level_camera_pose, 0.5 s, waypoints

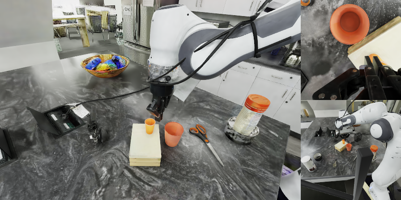R 47 357 401, 1 100 1, -55 1 -84, 8. Camera 496, 2 57 82, 100 -4 0
R512589350501600501445501416008

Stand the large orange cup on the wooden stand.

R523593350500600500445500417077
